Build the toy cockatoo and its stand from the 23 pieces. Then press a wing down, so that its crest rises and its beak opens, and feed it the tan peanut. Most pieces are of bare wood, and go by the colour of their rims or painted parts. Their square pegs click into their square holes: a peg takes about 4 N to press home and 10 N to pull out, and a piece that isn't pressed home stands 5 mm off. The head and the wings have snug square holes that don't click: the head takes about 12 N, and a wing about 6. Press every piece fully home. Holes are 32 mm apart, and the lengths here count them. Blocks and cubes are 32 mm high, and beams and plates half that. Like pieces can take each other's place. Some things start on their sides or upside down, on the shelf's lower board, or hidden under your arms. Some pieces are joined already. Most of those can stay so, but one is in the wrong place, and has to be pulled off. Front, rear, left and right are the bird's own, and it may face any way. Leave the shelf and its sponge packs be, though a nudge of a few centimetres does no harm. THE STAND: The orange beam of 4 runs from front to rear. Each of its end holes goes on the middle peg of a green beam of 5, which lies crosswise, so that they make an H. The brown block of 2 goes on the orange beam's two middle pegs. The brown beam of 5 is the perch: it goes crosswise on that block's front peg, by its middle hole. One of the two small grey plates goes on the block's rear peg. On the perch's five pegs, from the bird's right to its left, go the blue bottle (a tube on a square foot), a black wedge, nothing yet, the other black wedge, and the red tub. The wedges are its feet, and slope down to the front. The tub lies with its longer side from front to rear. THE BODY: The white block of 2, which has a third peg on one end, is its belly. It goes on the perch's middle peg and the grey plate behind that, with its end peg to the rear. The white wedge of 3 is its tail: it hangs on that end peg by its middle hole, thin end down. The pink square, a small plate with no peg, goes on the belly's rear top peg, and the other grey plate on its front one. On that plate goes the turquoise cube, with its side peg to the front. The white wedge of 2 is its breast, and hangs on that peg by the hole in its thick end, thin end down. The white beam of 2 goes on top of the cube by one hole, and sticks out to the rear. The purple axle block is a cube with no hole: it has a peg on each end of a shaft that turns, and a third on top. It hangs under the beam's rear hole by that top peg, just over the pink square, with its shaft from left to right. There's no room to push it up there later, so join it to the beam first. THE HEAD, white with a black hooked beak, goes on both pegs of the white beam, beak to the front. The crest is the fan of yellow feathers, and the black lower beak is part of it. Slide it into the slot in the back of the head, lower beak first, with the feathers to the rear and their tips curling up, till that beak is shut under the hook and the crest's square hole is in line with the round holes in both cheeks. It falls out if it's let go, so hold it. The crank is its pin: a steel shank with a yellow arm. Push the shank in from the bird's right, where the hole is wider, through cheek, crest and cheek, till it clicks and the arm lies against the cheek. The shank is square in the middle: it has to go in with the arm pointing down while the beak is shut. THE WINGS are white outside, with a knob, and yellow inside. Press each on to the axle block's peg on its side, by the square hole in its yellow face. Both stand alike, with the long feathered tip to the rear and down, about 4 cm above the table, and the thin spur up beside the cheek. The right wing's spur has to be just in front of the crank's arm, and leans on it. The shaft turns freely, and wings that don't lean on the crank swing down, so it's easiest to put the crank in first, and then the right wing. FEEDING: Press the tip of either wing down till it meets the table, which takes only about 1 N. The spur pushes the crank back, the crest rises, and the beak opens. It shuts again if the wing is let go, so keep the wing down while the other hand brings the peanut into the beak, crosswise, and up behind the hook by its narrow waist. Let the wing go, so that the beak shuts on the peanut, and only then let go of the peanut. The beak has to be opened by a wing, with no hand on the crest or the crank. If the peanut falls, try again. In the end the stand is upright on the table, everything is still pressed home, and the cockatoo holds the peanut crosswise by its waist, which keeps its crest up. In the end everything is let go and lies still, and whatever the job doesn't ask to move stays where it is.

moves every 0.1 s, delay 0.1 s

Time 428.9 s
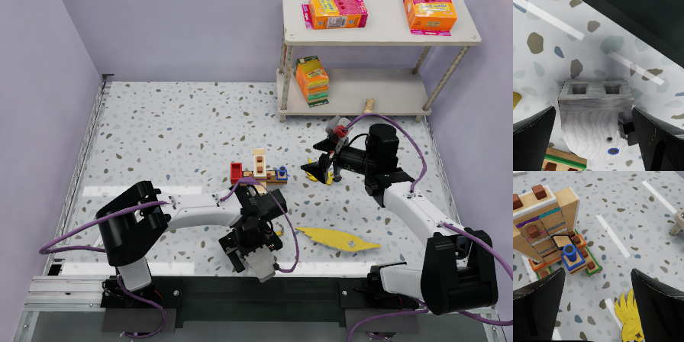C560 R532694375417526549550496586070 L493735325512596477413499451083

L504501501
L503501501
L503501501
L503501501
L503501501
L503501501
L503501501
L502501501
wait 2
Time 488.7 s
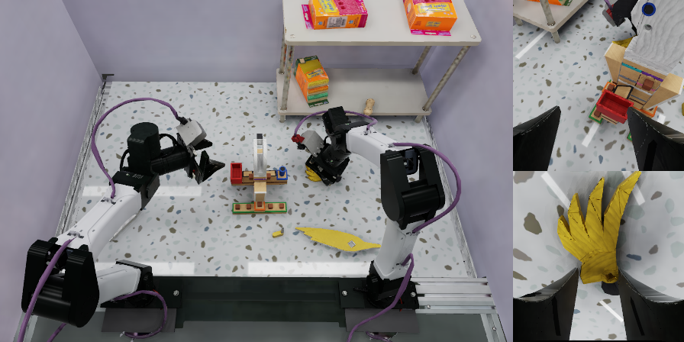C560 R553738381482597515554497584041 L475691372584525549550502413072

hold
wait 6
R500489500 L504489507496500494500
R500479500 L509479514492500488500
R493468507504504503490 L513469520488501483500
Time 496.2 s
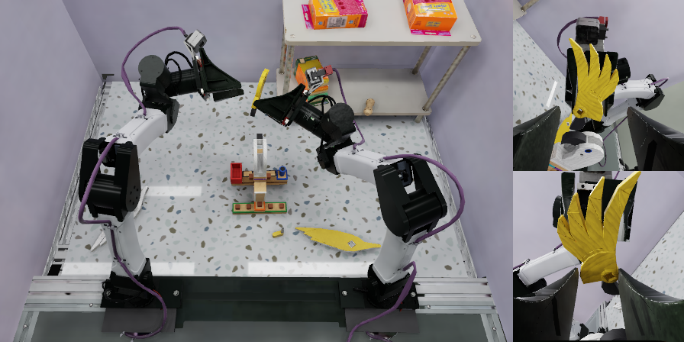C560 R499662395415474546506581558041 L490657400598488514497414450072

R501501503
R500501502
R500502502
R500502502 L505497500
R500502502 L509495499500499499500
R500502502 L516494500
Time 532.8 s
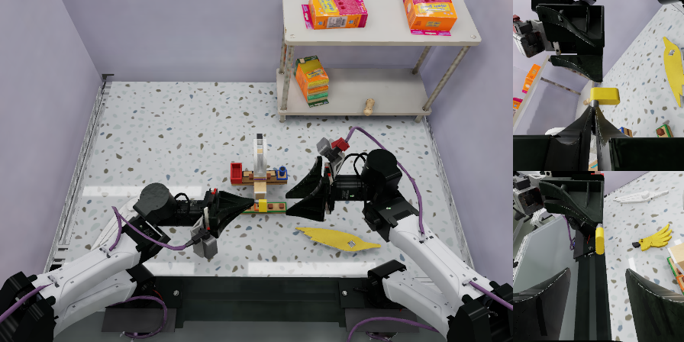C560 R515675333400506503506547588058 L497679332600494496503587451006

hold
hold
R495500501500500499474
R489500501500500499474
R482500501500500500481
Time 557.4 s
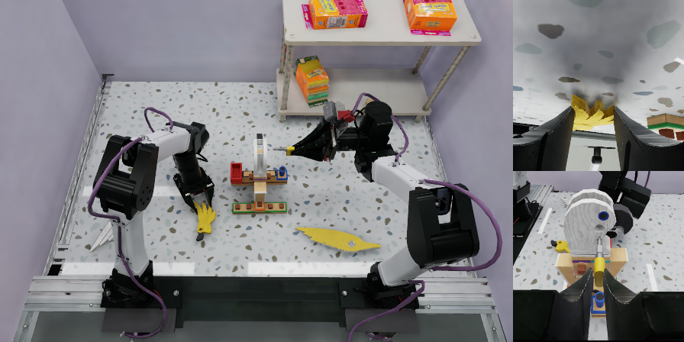C560 R520681371400502499499496600010 L462736356509596472589505545043

L512412505513512492490
L514422498515517490490
L514435494514520489490
L515448493514522489490
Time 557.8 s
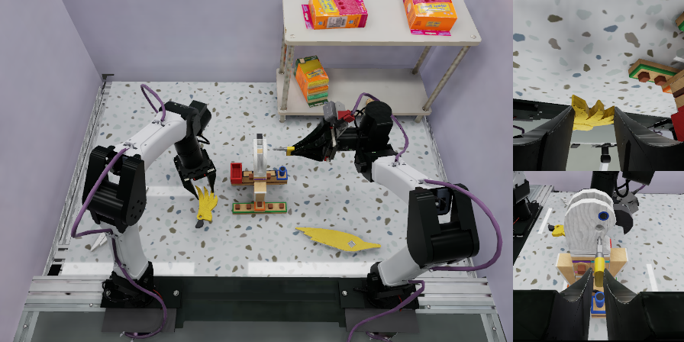C560 R520681371400502499499496600010 L466716358512598483593495536043

L517454496515523488490
L519457499517523486490
L520457500519524485490
L521457501521524484490
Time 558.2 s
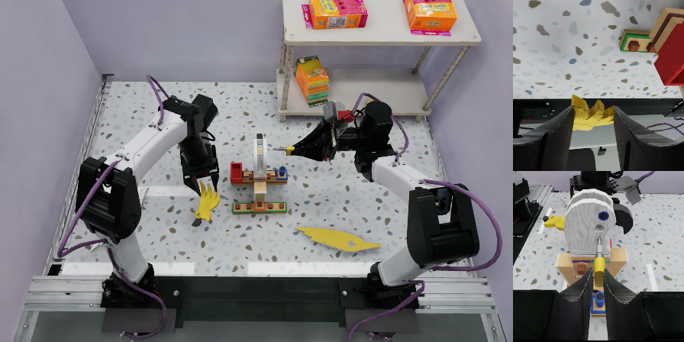C560 R520681371400502499499496600010 L469707355515598489598487516043

L523458503522524484490
L525460505523524483490
L525461506523524483490
L526462507524524483490
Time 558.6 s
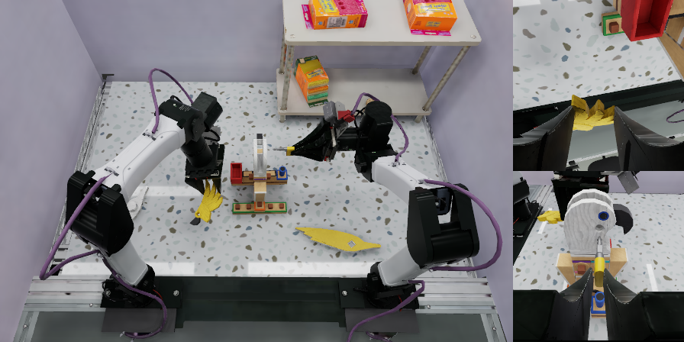C560 R520681371400502499499496600010 L473700352522598498597478493043

L526462506524524483490
L526462505525524483490
L526463504525524483490
L526465503525524484490
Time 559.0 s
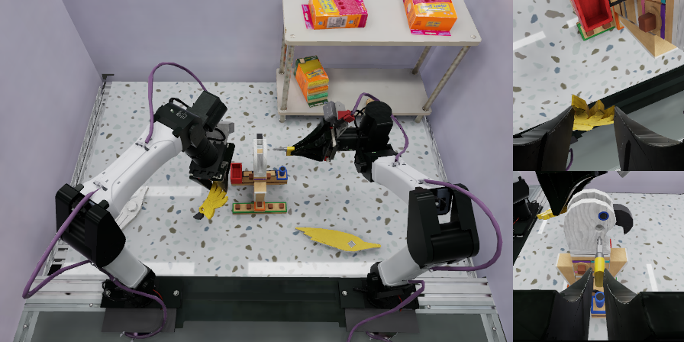C560 R520681371400502499499496600010 L478694351532594508591472469043

L526467501524524484490
L526468501524524485490
L526468501524524485490
L526466500525524484490
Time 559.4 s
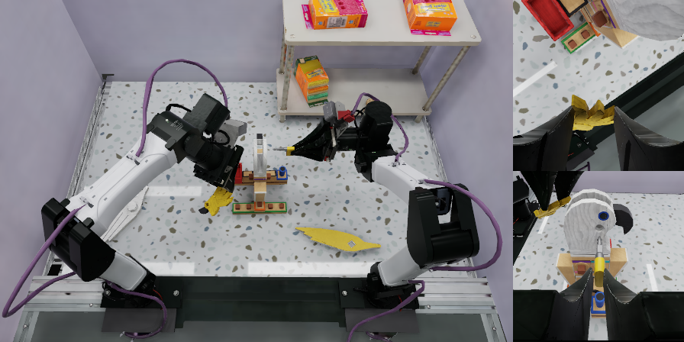C560 R520681371400502499499496600010 L483689348542590516580472446043

L526465500526524484490
L526464499527523484490
L526463499527523483490
L527462498528523483490
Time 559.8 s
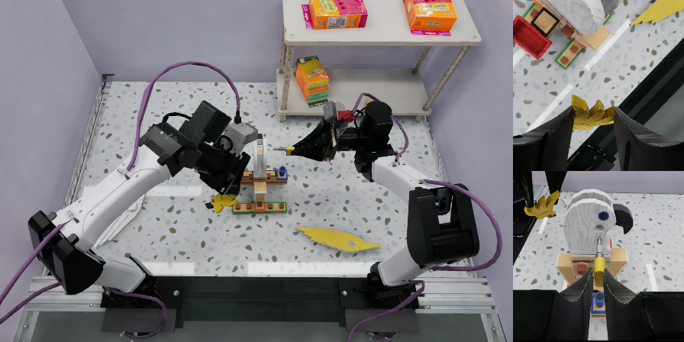C560 R520681371400502499499496600010 L487685345552583520565477427043

L526462498528523483490
L527460497528523483490
L527459497529522483490
L526459496529522482490
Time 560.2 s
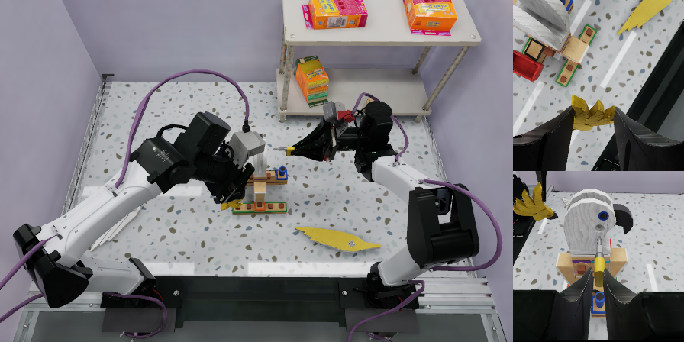C560 R520681371400502499499496600010 L491681342562575524548488413043

L526459495529522482490
L525458494530521482490
L525456494530521481490
L524456492531520481490
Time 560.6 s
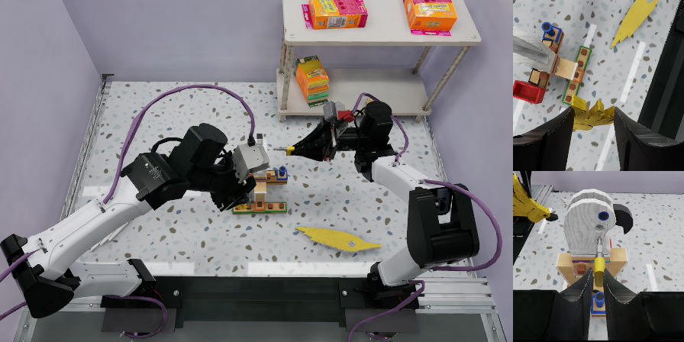C560 R520681371400502499499496600010 L494677337572565524530502405043

L522456493531519480490
L522456492531519480490
L521456492531518480490
L520458491531518480490
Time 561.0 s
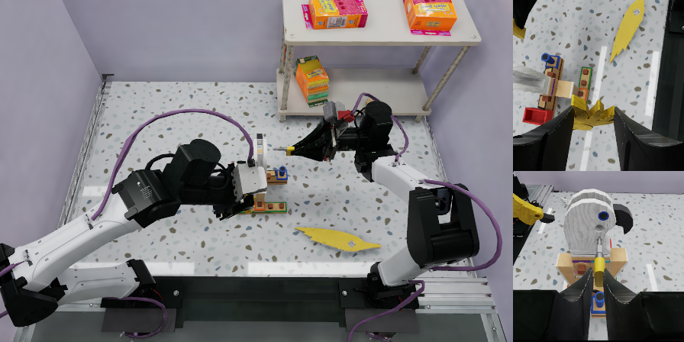C560 R520681371400502499499496600010 L497675333581554523515519403043

L520459490531517479490
L517464492530516479490
L516466495528515479490
L515472501525512480490
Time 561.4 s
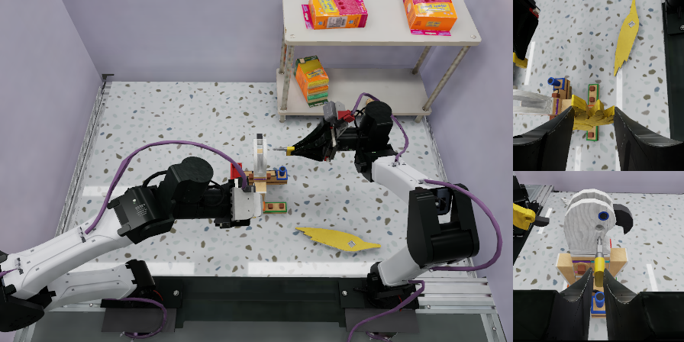C560 R520681371400502499499496600010 L499676329588544520503537407043

L514475505521510482490
L513475507518508483490
L511472509515507484490
L510469510514505484490
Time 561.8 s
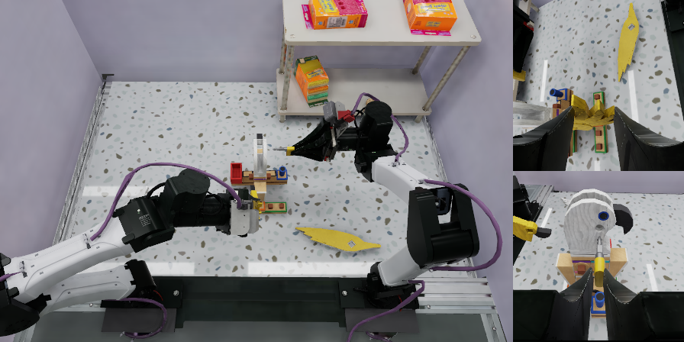C560 R520681371400502499499496600010 L501681328591538517497546411043

L509467510512504485490
L508468509511504486490
L508469509511504487490
L507471510510503488490
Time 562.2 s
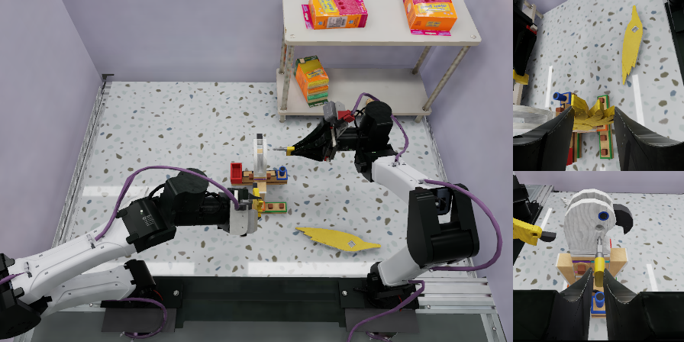C560 R520681371400502499499496600010 L501681330592535517497549413043

L507472509509503488490
L507472508509503489490
L507472507509503489490
L507472506509503490490
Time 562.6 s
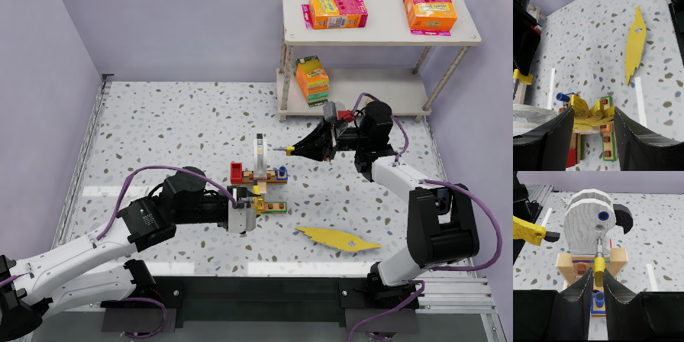C560 R520681371400502499499496600010 L501682332593533517498550414043

L507472505508503490490
L507472505508502490490
L507472505508502490490
L507472506508502490490
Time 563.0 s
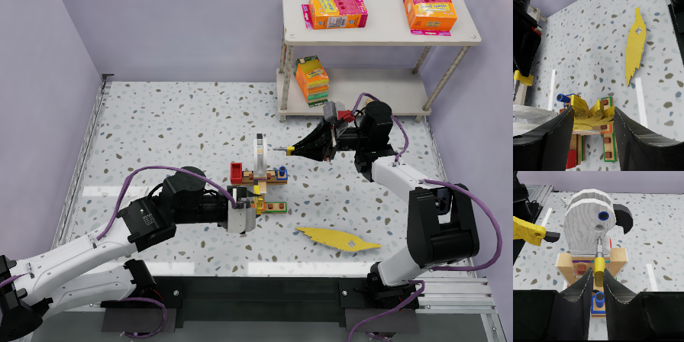C560 R520681371400502499499496600010 L501681332593533516498551414043

L507473506508502490490
L507473505508502490490
L507473505508502490490
L507473505508502491490
L507472505508502491490
L507472505508502491490
L506472505508502491490
L506472505508502491490
L507472505508502490490
L507472505508502491490
L507472505508502491490
L507472505508502491490
L506472505508502490490
L507472505508502490490
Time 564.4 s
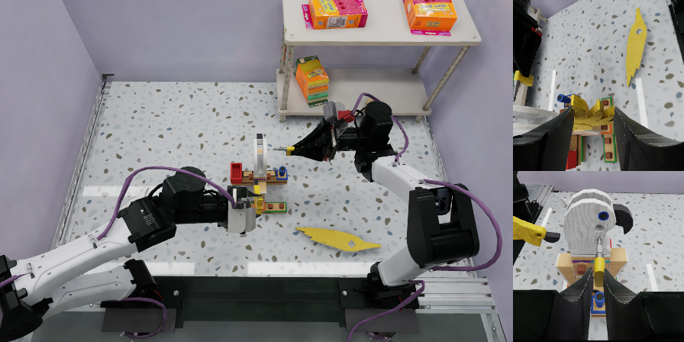C560 R520681371400502499499496600010 L501681332593532516498551414043

L506473505507502491490
L505475505507502492490
L505476504506502492490
L505476504506501492490
